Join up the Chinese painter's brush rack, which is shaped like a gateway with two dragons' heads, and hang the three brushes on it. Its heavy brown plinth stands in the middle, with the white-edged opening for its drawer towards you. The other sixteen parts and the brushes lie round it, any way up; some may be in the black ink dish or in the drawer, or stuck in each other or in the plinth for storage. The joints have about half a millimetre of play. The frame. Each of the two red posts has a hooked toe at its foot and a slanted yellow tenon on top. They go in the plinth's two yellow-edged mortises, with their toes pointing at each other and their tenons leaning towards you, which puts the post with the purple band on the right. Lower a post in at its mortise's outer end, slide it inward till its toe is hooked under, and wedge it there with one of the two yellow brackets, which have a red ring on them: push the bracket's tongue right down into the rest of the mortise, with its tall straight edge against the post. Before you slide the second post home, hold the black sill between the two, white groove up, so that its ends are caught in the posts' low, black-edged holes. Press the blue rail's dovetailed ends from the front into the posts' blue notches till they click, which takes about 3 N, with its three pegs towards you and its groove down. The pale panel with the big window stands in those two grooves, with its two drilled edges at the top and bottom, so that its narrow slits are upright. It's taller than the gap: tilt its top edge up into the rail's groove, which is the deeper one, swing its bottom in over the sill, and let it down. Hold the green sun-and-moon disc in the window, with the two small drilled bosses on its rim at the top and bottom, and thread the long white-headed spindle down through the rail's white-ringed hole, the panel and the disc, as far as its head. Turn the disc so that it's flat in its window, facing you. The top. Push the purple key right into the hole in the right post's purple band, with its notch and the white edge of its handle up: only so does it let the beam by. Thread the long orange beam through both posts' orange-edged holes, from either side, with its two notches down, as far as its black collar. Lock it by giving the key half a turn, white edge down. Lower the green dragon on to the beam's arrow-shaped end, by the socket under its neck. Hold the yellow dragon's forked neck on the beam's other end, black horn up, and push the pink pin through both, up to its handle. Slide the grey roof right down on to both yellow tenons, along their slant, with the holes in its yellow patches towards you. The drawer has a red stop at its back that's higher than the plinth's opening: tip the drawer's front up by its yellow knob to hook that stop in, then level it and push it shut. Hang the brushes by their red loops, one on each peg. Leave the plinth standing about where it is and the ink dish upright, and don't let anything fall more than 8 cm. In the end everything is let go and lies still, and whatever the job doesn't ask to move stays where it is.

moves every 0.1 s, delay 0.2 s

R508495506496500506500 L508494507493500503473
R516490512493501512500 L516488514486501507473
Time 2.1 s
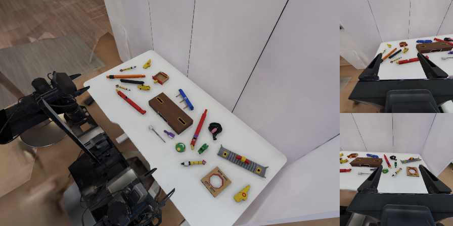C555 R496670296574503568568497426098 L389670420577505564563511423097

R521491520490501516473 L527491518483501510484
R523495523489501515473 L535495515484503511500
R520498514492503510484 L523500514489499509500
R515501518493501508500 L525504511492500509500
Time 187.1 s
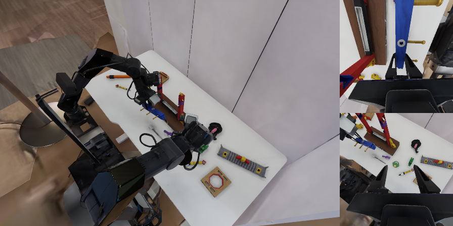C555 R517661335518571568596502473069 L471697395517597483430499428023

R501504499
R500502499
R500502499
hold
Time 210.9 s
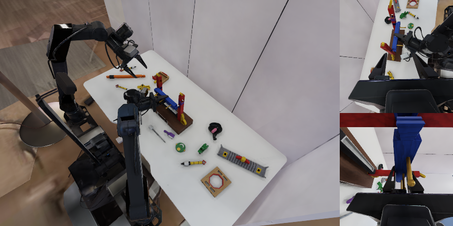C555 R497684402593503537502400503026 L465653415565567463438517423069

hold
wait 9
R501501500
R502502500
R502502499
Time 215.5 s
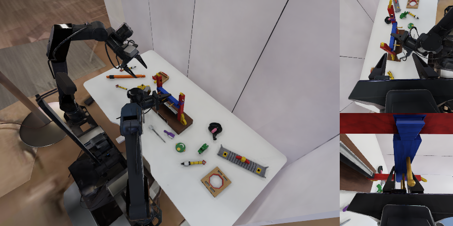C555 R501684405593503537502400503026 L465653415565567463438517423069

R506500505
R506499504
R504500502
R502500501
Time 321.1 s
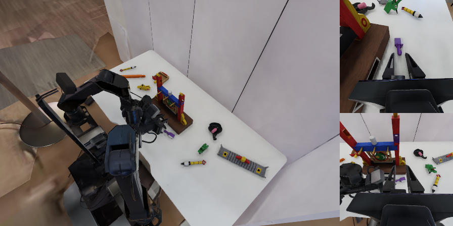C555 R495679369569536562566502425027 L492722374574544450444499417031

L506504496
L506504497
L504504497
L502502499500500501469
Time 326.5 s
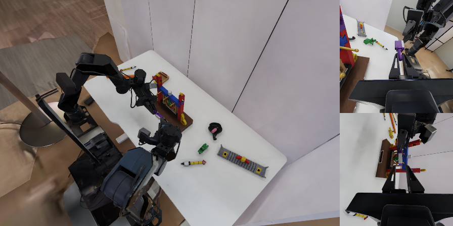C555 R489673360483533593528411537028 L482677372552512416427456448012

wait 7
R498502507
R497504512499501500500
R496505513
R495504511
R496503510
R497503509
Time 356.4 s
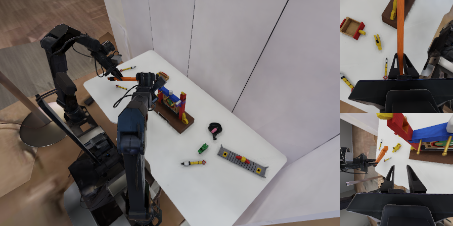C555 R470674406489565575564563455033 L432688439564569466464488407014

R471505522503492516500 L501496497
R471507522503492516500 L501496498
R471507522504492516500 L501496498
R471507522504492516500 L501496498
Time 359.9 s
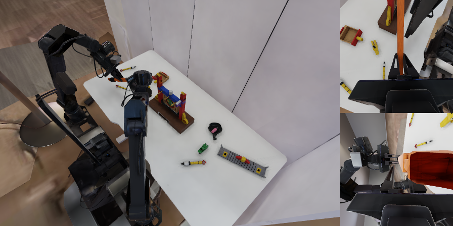C555 R439680430439533572525594478033 L432687437565568465462488408014

R494508508
R492507506
R490507505
R488507504
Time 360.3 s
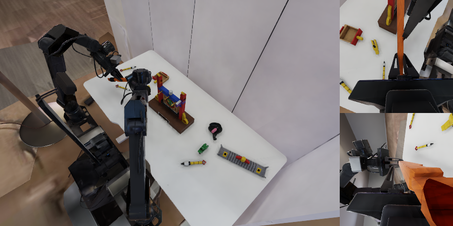C555 R439681434440534573526594477033 L432687437565568465463488408014

R486508503
R484508502
R483508501
R483507498499497500467 L501499499
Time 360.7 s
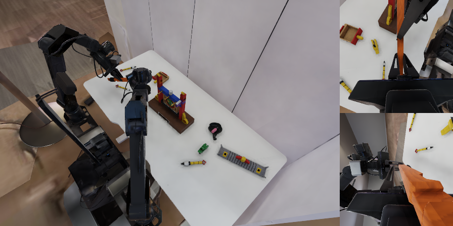C555 R439682436442534574525594477033 L432687437565568466464488408014

R483507496499497500467
R485500498500497501478 L501499501
R485500497500497500480 L502498500
R485499497501497500480 L502499500
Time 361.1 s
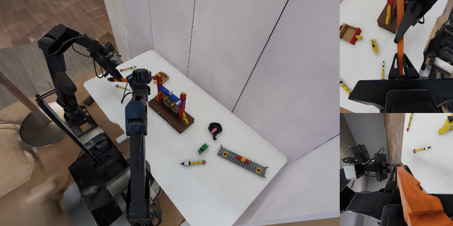C555 R439685436442536573526593475021 L431687436564568465463487408014

R485498497501497501480
R485499497501497501490
R484499497500497501490
R485500496500497500490
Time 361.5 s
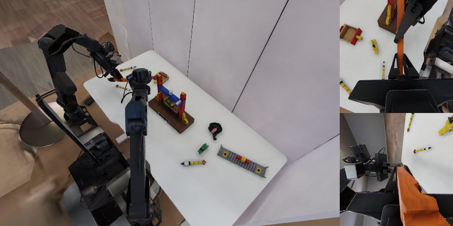C555 R439684437442535574526594476019 L432687437565568465463488408014

R485501496500497500490
R485501496500497500490
R485500496500497500490
R484501496500497500490
R485501497500497500490
R485501497500497500490
R484502496499496500490
R484502496499496500490
R484502496500497501490
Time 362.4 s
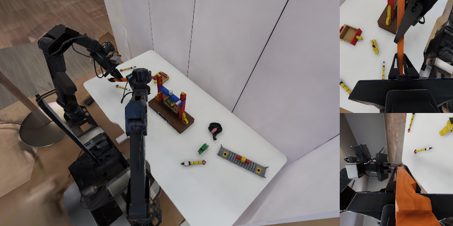C555 R439684437442535574526594476018 L432687437565568465463487408014

R484502496500497501490
R485501497500497501490
R485501497500497500490
R485502496499497500490 L501499500500500500514
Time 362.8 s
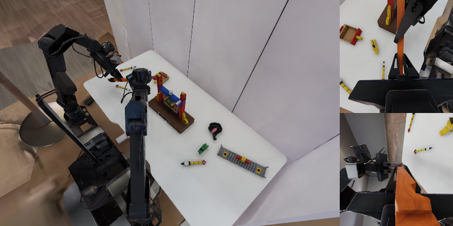C555 R439684437442535574526594476018 L432687437565568465463488408014

R485502496499497501490 L501499500500500500513
R485501497500497501490 L501500501500500500511
R498501499 L498502505
L498502505
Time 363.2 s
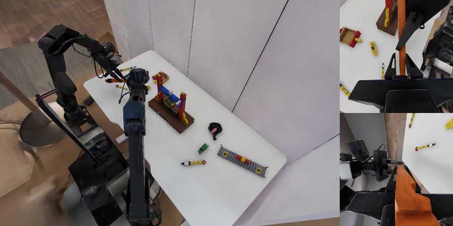C555 R434684436440535572526594476018 L432687435565567463461487409026

L499501504
L499501504
R502501500 L499501504
R502501500 L499500503
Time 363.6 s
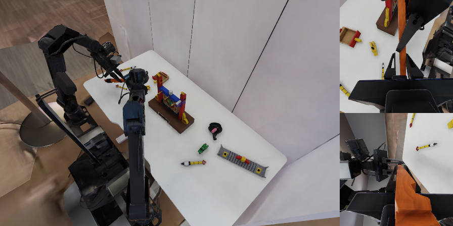C555 R434684436440534572526594477018 L432686435565567463461487409027

R502501500 L499500503
L499500503
L499501503
L500500503
L500500502
L500500502
L500501502
L500501502
L500500502
L500500502
L500501502
L490491507
L481481511
L477476515
L479474515500499498500
R502499502 L487484504497500499500
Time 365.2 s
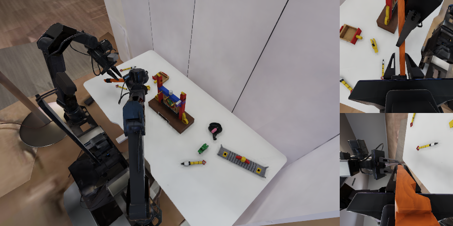C555 R433684435439535571525594476018 L426682440564568465462489408027

R501497502 L497494495496500500500
R501498502 L502499491496501500500
L502499490496502500500
L502499490496502500500
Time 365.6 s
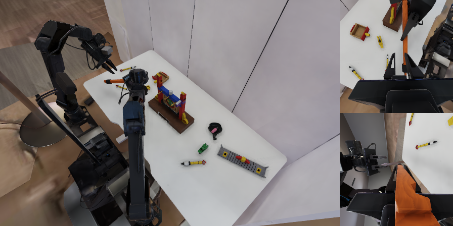C555 R434685435439535571526594476018 L422678444566568468464491407027

L502499490496502500500
L502500493497501500500
L501500496
L500500497
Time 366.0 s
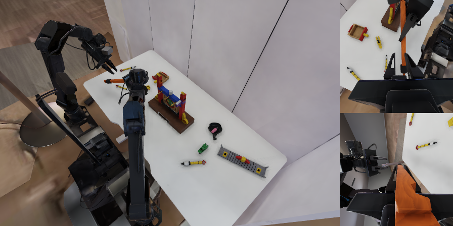C555 R434685436439535571526594476018 L423677442565568465463489408027

hold
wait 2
L494492500504499498500
L487485500508498496500
L481482500513497493500
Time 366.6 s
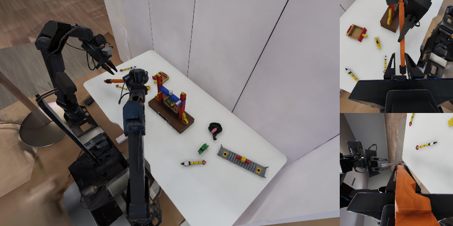C555 R434685436439535571526594476018 L423677441565567465462488408027

L479485500516497491500
L480490499517496491500
L480493498516495492500
R504488498499501504490 L483495497515496493500
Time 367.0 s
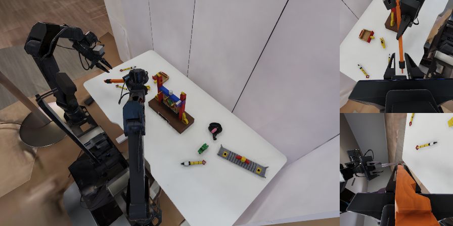C555 R434685436439535571526594476018 L416672441573565480465510407027

R507479496498502507490 L487496498512497494500
R508475496499502507490 L490497499509498496500
R509477497501501506490 L492498500507498497500
R507483497499501507490 L493499500508498496500
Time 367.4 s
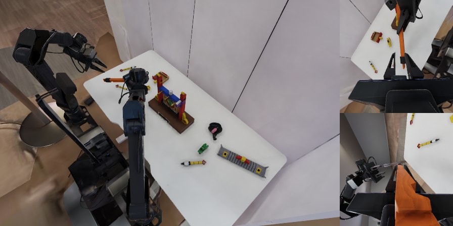C555 R435680435438532572519595474018 L410670440579561492470527408027

R505488498497502508490 L493500500508498496500
R504489498498502507490 L493500499507498497500
R503489498499501505490 L494499500507498497500
R503490498499501505490 L495499500507499497500
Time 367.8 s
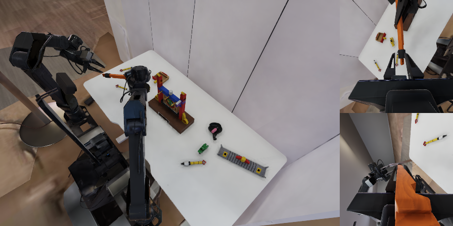C555 R436675434437528573509595471018 L408670440582558499473536411027

R503493499499501504490 L497499500504499498500
R502496499 L500502500504499498514
R502498499 L502504500507498497514
R501498499 L502504499506499497509
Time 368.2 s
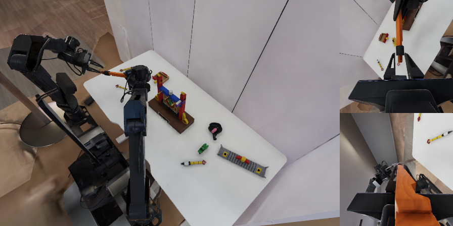C555 R437673434437526573504595470018 L407670440584555504476543413032

R501498500 L501501498503500499500
R501497500
R501498500
hold
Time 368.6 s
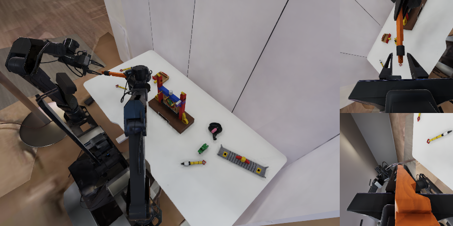C555 R437673434437526573504595470018 L408671439585553507478547415040

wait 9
L505505500
L510509499
L509511497501500500500
L508509497
L507507499
